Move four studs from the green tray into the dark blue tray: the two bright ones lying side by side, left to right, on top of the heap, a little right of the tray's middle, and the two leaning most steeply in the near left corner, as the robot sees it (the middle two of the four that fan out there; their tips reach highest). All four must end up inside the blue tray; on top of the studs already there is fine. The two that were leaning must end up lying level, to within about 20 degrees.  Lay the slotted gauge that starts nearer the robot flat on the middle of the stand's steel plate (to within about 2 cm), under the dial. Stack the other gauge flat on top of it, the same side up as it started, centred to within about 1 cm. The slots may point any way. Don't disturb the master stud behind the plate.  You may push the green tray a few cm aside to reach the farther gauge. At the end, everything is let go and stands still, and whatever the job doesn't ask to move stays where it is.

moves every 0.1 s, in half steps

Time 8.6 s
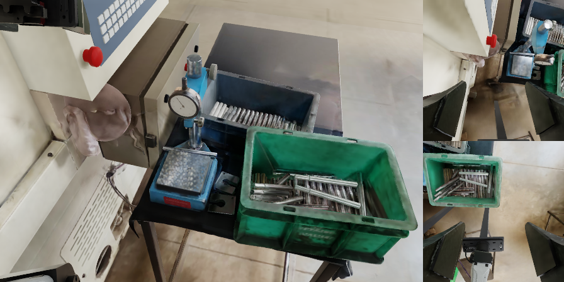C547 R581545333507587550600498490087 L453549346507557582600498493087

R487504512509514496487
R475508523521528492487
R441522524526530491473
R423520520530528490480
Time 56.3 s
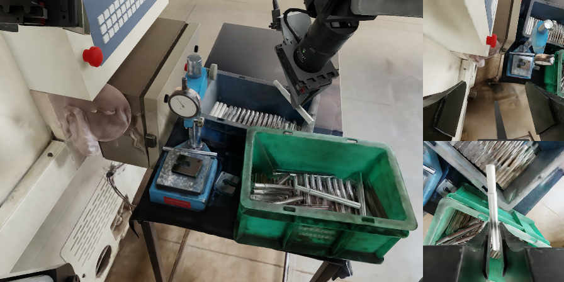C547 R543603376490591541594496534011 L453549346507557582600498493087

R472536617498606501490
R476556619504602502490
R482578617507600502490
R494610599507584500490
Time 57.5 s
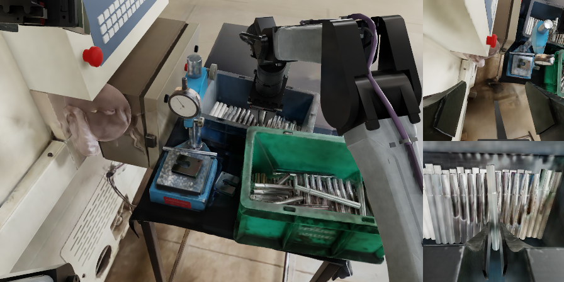C547 R535640401512592538595501469011 L453549346507557582600498493087

R510532500499506496490
R510528500499506496514
R510528500499506496511
R510528500499506496509
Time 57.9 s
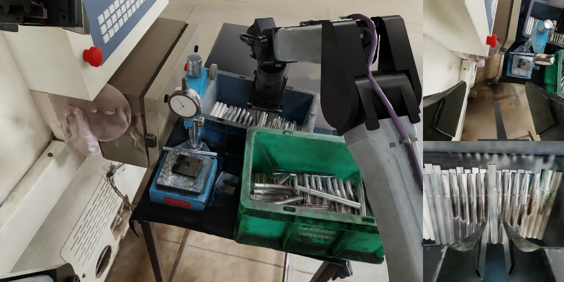C547 R535640401512592538595501469022 L453549346507557582600498493087

R509528498499506496500
R509528498499506496500
R509528498499506496500
R509528498499506496500
R509528498499506496500
R509528498499506496500
R509528498499504496500
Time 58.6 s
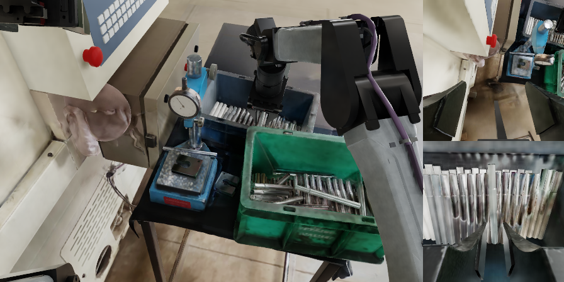C547 R535640401512592538595501468022 L453549346507557582600498493087

R510528500499504496500
R510528500499504496500
R509528498499504496500
R509528498499504496500
R507528500499504496500
R507528500499504496500
R507528500499504496500
R509528498499504496500
R509528498499504496500
R507526500501504494500
R507524500501504494500
R508524501501504494500
R510524500501504494500
R510524500501504494500
R510524500501504494500
R510524500501504494500
R510524500501504494500
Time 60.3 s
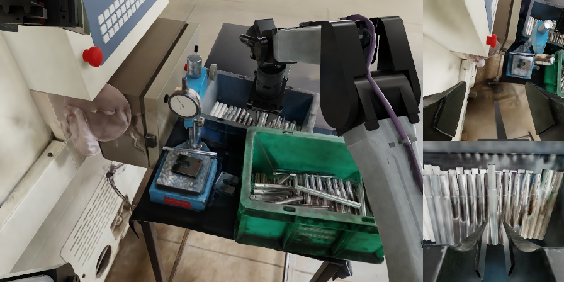C547 R535641401512592538595501468022 L453549346507557582600498493087

R510522500499504496500
R510518497499504496500
R508512497
R504504499
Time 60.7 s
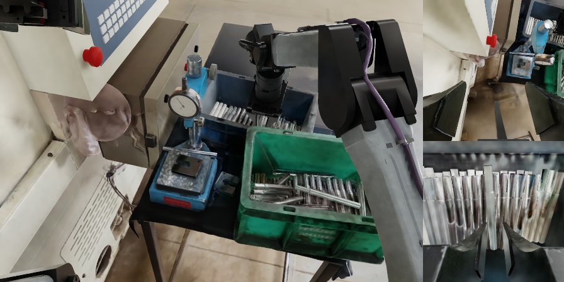C547 R536644401513592537594500467022 L453549346507557582600498493087

hold
R503502498
R503502498
R503502498
R505502496
R503502498
R503502498
R504500499
R504500499
R498458487499500498500
R492416476498498497500
R482368486508478501504
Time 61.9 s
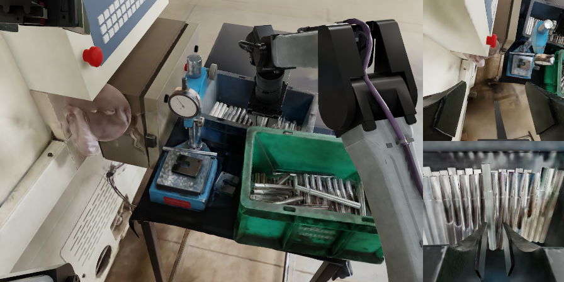C547 R536643400514592536594499467022 L453549346507557582600498493087

R471316501521460505500
R492304486532436506500
R517318465536420508500
R534360425530406507511
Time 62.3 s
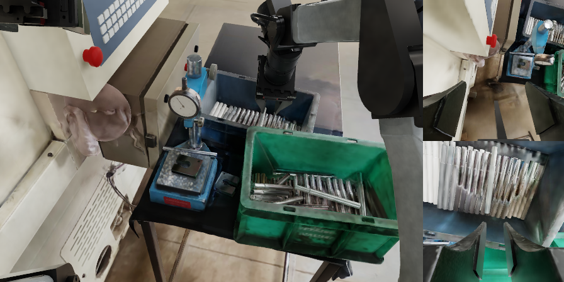C547 R537622391503589545600501492027 L453549346507557582600498493087

R541382417530400507511
R541400410532394509506
R530404403534388509500
R524418388532386513500
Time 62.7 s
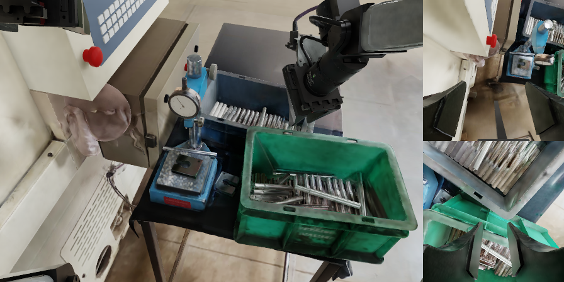C547 R549613372479587545594505534035 L453549346507557582600498493087

R522434369526384515500
R523448363526388515500
R524462355525392517500
R524468371526404518500
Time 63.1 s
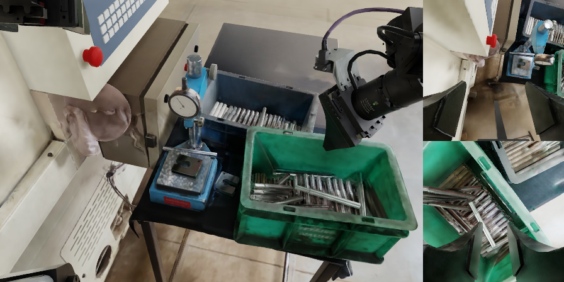C547 R558609355459583539573504568035 L453549346507557582600498493087

R522468389530416517500
R503496410521430522500
R483524420511440524500
R468528437502454523500
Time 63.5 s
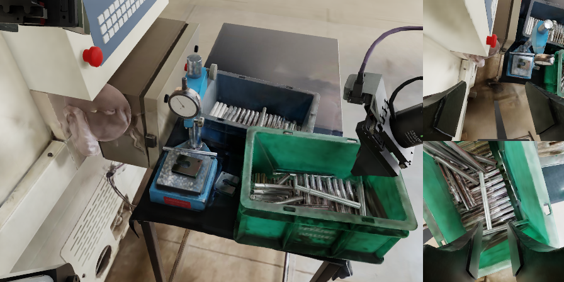C547 R566612341444578529546500589035 L453549346507557582600498493087

R464526447498466524500
R474504472502478513500
R487486492508488504500
R486480495506492505500
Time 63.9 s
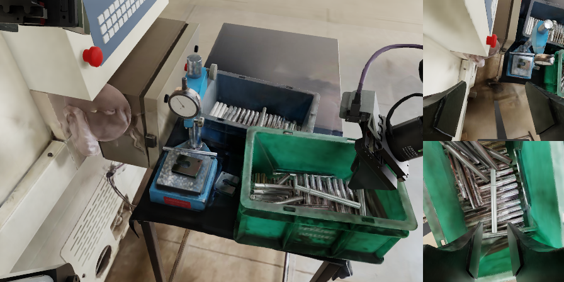C547 R566616338441577523538501593035 L453549346507557582600498493087

R486480495505494506500
R488480494505494506500
R486480495504494505500
R485480494504494505500
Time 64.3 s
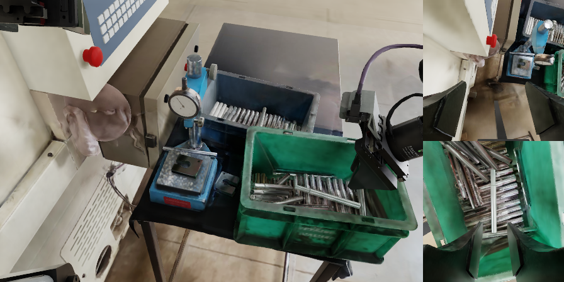C547 R566616339441577523537501593035 L453549346507557582600498493087

R486480495504496505500
R488480494504496505500
R488480494504496505500
R488480494504496505500
R488480494504496505500
R488480494504496505500
R490482493504496505500
R490482493504496505500
R490484493502498506500
R490488493500498507500
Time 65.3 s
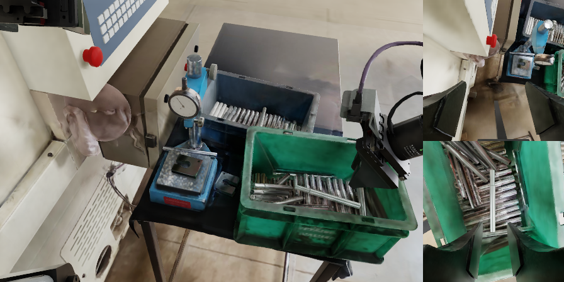C547 R566615339441577524536499593035 L453549346507557582600498493087

R490490493500498507500
R490490493500498507500
R488490494500500507500
R488490494499500508500
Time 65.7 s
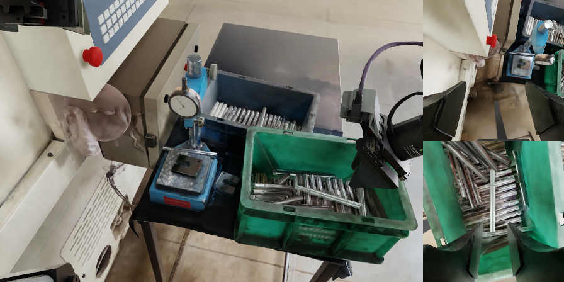C547 R566615339441577524536498593035 L453549346507557582600498493087

R488490494499500508500
R488490494499500508500
R488490494499500508500
R488490494499500508500
R491490494
R492490496
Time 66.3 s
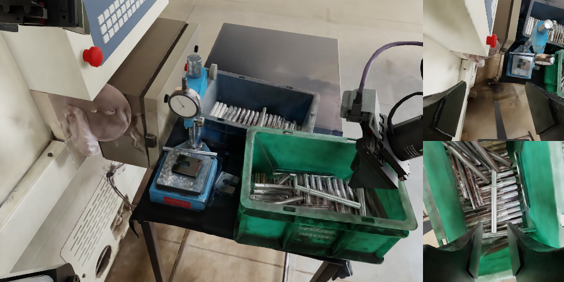C547 R565615338440576523536499593035 L453549346507557582600498493087

R492490496
R492492496
R493492498
R493492498
R492492499
R492492499
R493492498
R493492498
R493492498
R491524514511498512500
R488558531523498518500
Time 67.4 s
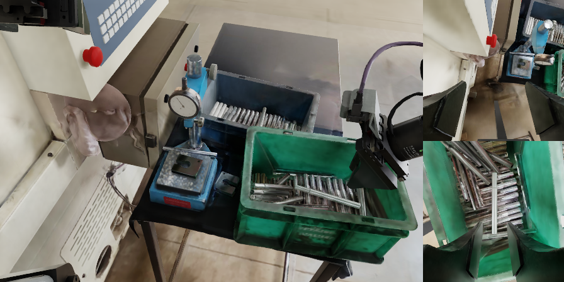C547 R564616338438575524535499594035 L453549346507557582600498493087

R483592517515498521500
R486612501505500521500
R492584503505500514500
R497556510509500508500
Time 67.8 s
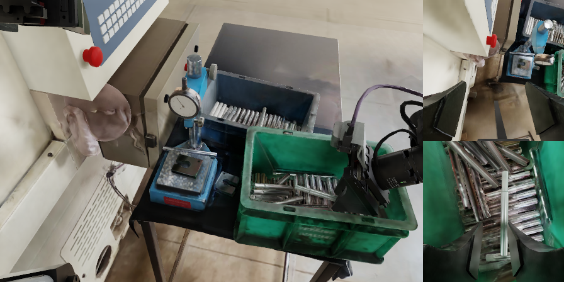C547 R562631336432570523535503594035 L453549346507557582600498493087

R499532516511500504500
R495532504504500505500
R501522504500502500500
R508512507501502494500
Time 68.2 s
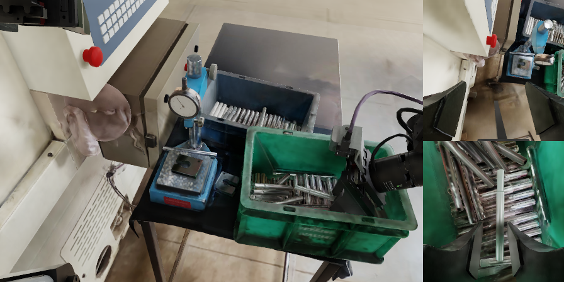C547 R562633337432569524535501594035 L453549346507557582600498493087

R506508505
R508508504
R508508504
R508508504
R508508504
R508508504
R508508504
R508508504
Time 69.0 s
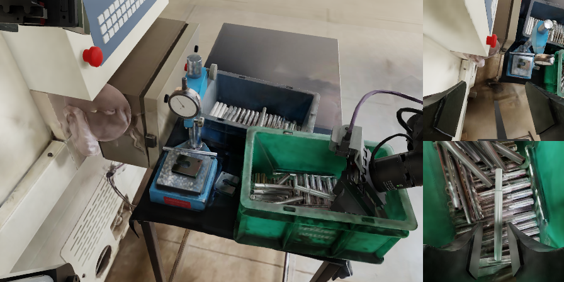C547 R563634338433570525535500594035 L453549346507557582600498493087

R507508502
R504506499
R503506500
R503506500
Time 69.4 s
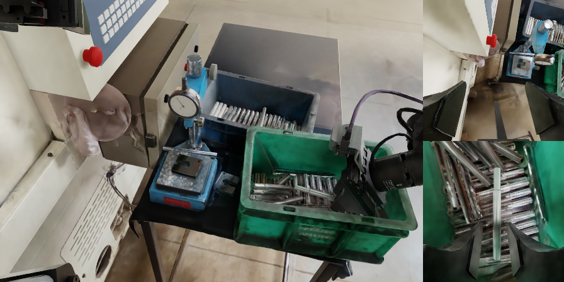C547 R563634338433570525536500593035 L453549346507557582600498493087

R503506500
R504506499
R504506499
R502506499
R502506499
R502506499
R503506498
R502504499500500500464
R500500500500500500464
R500500500502500499483
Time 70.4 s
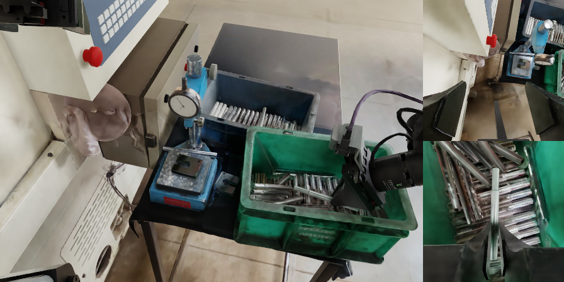C547 R562633338433569525536501593011 L453549346507557582600498493087

R501502502502500499490
R504502502502500499490
R503502500502500499490
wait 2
R494464495496500501490
R488426487491500502490
R488396487496492481490
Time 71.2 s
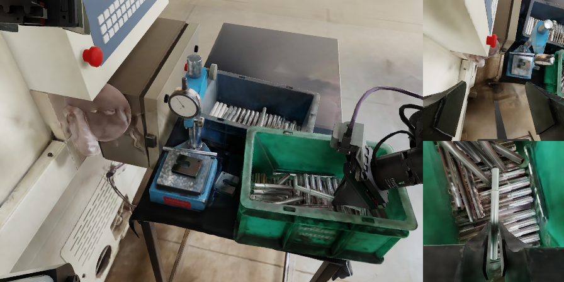C547 R563630337434571525537501593011 L453549346507557582600498493087

R489374488503482463490
R477372489511474447490
R473380483513472440490
R466394481515474436490
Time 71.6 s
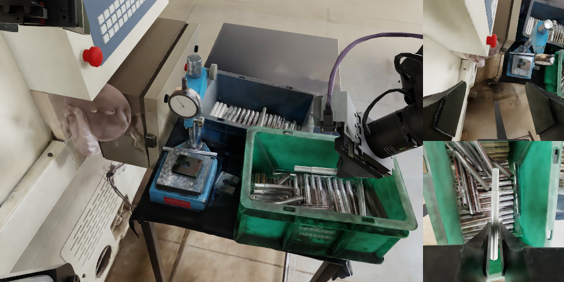C547 R557611338451583525519482597011 L453549346507557582600498493087

R462402486517476433490
R452414486520476433490
R443422487524478435490
R437444482520476433490
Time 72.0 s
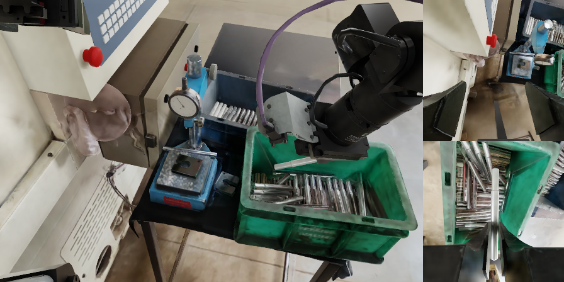C547 R544600335473593527489470595011 L453549346507557582600498493087

R434462482519478431490
R429462485523476431490
R424460489526474428490
R419456498532470432490
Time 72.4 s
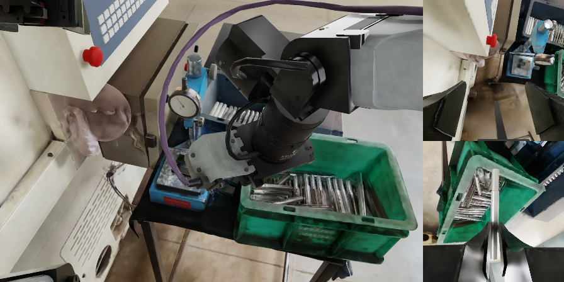C547 R526597330496595531457470585011 L453549346507557582600498493087

R415452506537466433490
R421468518540464433490
R426484525540458430490
R435508540543460433490
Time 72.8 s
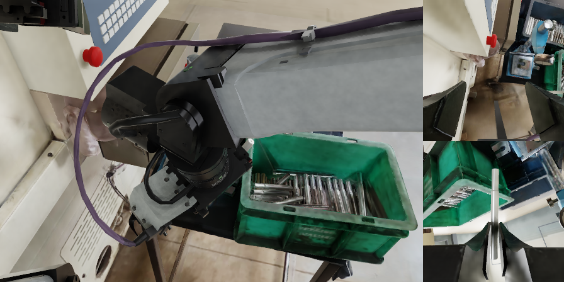C547 R511597329512589544434474570011 L453549346507557582600498493087

R434524552545458437490
R449554555541458437490
R458578551536458438490
R477590559528464447490
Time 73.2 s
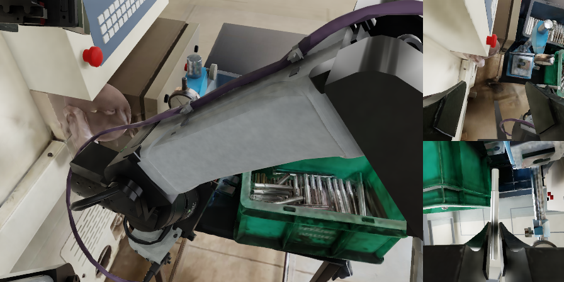C547 R503610333528576558415491552011 L453549346507557582600498493087

R493598565523470453490
R513576582519478469490
R530556597516486478490
R535512601512492493490
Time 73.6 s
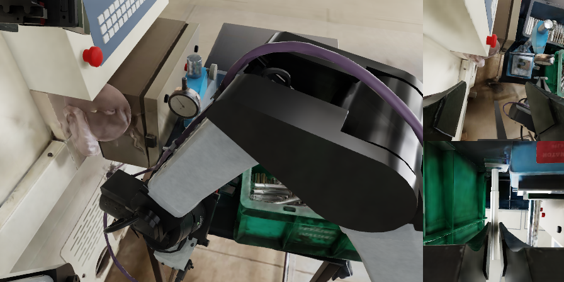C547 R506628341533570564409504542011 L453549346507557582600498493087

R523482595512492503490
R512474570511492504490
R504474549510492503490
R496480528507494500490
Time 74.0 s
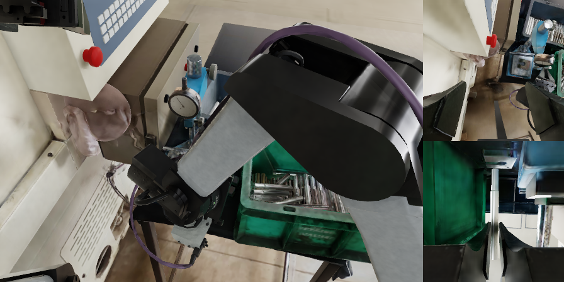C547 R512630352532569565409503542011 L453549346507557582600498493087

R492488513506496498490
R493490508
R495490506
R498490507
R499490508
R499490508
R498490507
R498490507
R498490507
R498490507
R498490507
R498490507
R498490507
R498490507
R502498523503502498490
R508506541503508498490
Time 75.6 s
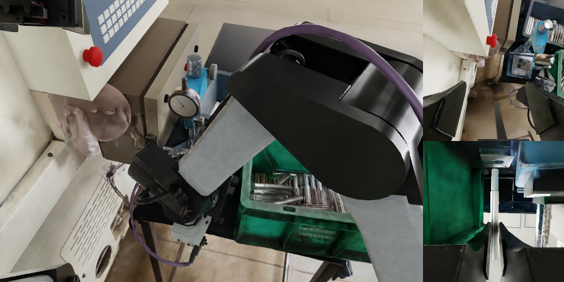C547 R512630353532569565409502542011 L453549346507557582600498493087

R508510548503510498490
R508510551505510496490
R503510538504506495490
R499510528504502495490
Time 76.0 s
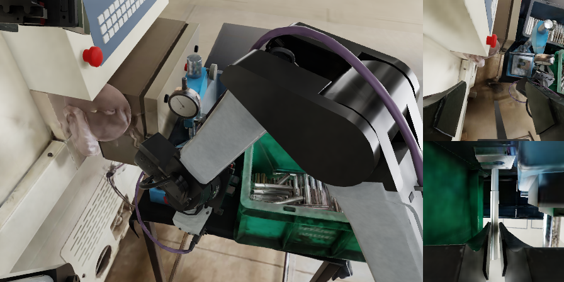C547 R513632359535569563412502547011 L453549346507557582600498493087

R498512521502500493490
R499514516501500492490
R497514517501500492490
R498516514500500493490
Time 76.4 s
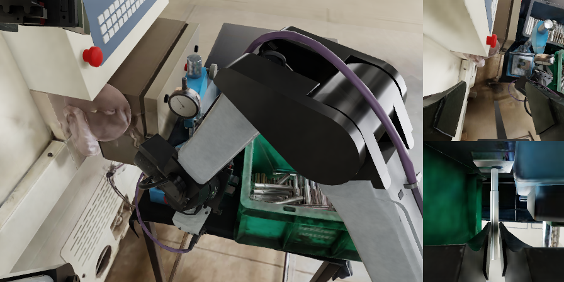C547 R513634360536568564412503547011 L453549346507557582600498493087

R501516504
R502514493498500497490
R502514493
R504514495
R506514495
R506514495
R506514495
R506514495
R506514495
R506514495
R505514496
R504514495
R504514495
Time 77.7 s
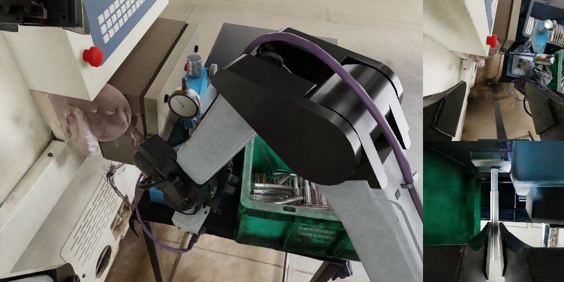C547 R513634360536568564412503547011 L453549346507557582600498493087

R504512495
R505512496
R502520489495498496490
R499526481492494493490
R499530478492494493490
R503534478490496493490
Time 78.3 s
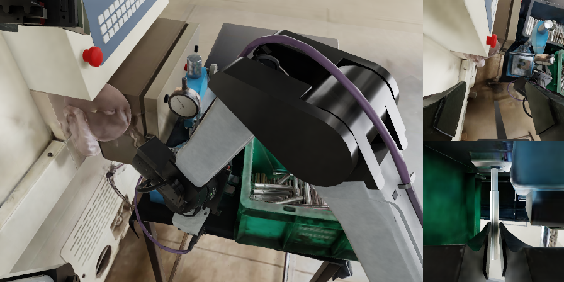C547 R513634360537566565412503547011 L453549346507557582600498493087

R493530488490496497490
R483524497493496500490
R493522498491498502490
R502518496491500502490
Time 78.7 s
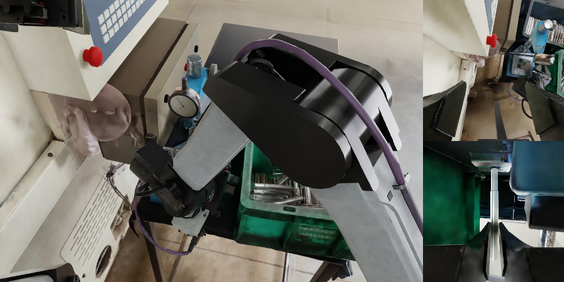C547 R512634360538564567412504546011 L453549346507557582600498493087

R504518495490500503490
R500518493490498503490
R500518493490498503490
R500518493490498503490
R498518494490498503490
R498518494490498503490
R498518494490498503490
R498518494490498503490
R498518494490498503490
R498518494490498503490
R498516494490498503490
R498516494491498502490
R498516494491498502490
R496490495496498508490
R493464498500498513490
R498452494498496511490
R500442490498492507490
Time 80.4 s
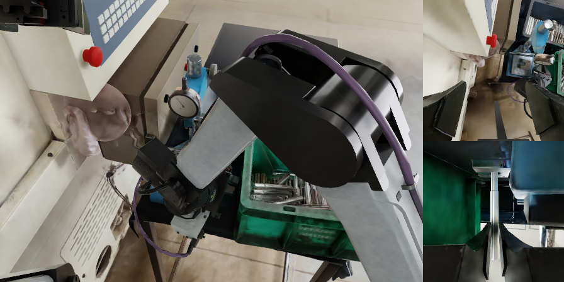C547 R512636358533571563411502545011 L453549346507557582600498493087

R504432495506494501490
R502422503512496499490
R506434511516500495490
R506446515519504496490
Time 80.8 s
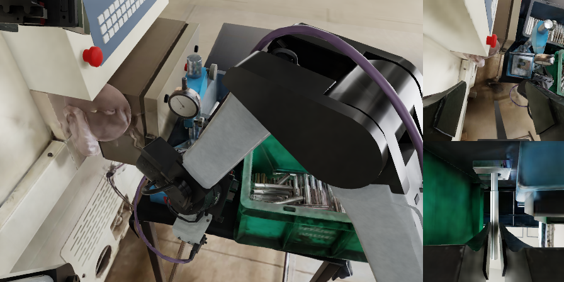C547 R512636355530575559410502543011 L453549346507557582600498493087

R506446518521504495490
R506444518521504495490
R506444518521504492490
R506444518522504493490
R506444518522504493490
R506444518522504493490
R506444518522504493490
R506444518522504493490
R506444518521504492490
R506446518520504493490
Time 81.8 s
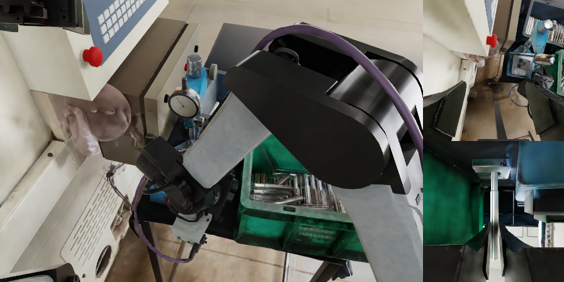C547 R512635355530575560410501543011 L453549346507557582600498493087

R507450517520504493490
R509454516517504493490
R509456516517504493490
R509458516517504493490
R508458514517504493490
R508458514517504493490
R508458514517504493490
R508458514517504493490
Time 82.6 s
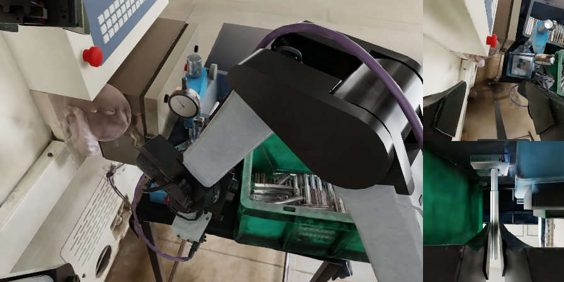C547 R512634356529574560410501543011 L453549346507557582600498493087

R508458514517504493490
R508462514517504493490
R507472510512502493490
R508484507508502494490
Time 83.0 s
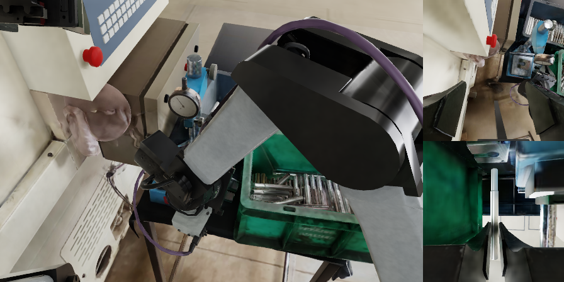C547 R513630357531571564410500544011 L453549346507557582600498493087

R505490504506502495490
R505490504505500496490
R504492505
R505492504
R502492503
R502492503
R501492504
R501494504
R502494503
R502494503
R502494503
R501494504
R502504493501498494490
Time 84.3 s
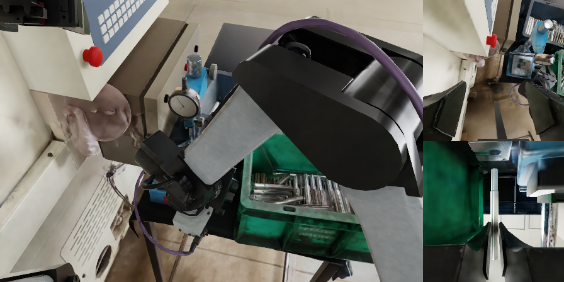C547 R513630357532570564410500544011 L453549346507557582600498493087

R503514483498496491490
R504518482497496490490
R500520483497496490490
R488516497501496494490
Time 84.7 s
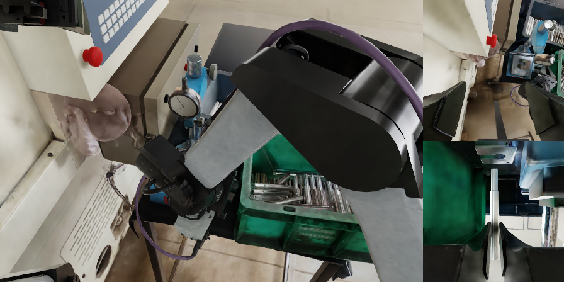C547 R514630356532570564410502544011 L453549346507557582600498493087

R480514507
R484518509
R484524509
R491532504498498491490
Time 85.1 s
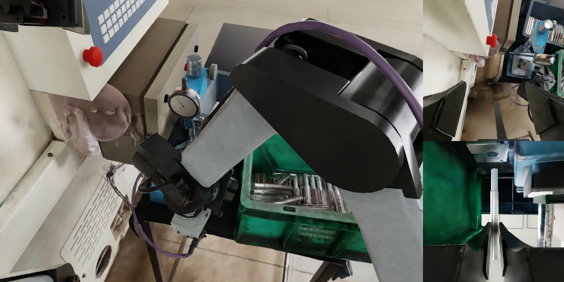C547 R512630356531570564410501543011 L453549346507557582600498493087

R494536502498498491490
R499534498495500494490
R504530495494500495490
R502526496495500496490
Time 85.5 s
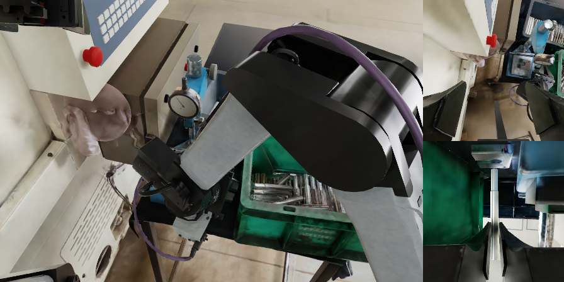C547 R512632356533570564410503543011 L453549346507557582600498493087

R502526496495500496490
R502526496495500496490
R502526496495500496490
R502526496495500496490
R502526496495500496490
R500526497495500496490
R499520498
R497512500
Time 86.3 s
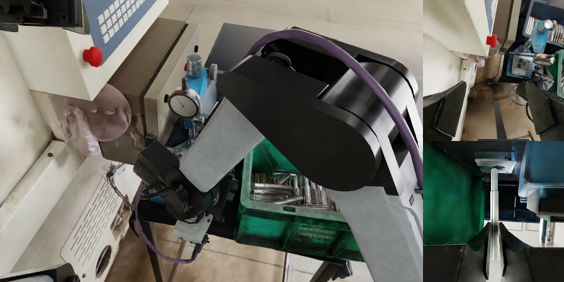C547 R513634356534570563410505543011 L453549346507557582600498493087

R497512500
R497512500
R497512500
R497512500
R497512500
R497512500
R498512497
R499510496
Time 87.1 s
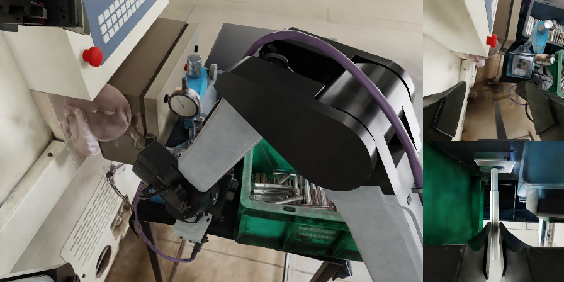C547 R513634356534569563410505543011 L453549346507557582600498493087

R499510496
R485512496497496502490
R470512497498494504490
R466516495497492502490
R466520491495492504490
R481528474490490500490
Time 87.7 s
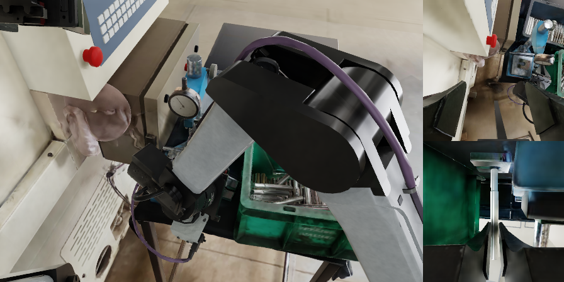C547 R511634356535568565410506542011 L453549346507557582600498493087

R493536460488490497490
R485518454488486501490
R481490454495486504490
R480486450494484502490
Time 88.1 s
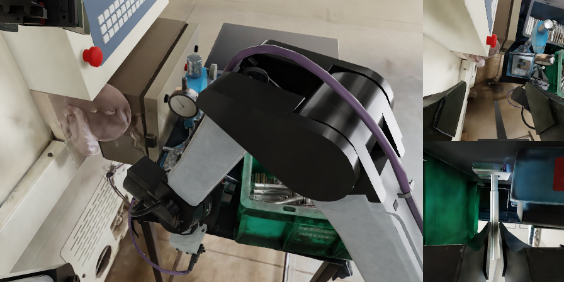C547 R509636352533568565408509538011 L453549346507557582600498493087

R477488445492482503490
R472490441492480503490
R468490439494478505490
R464490437494478505490
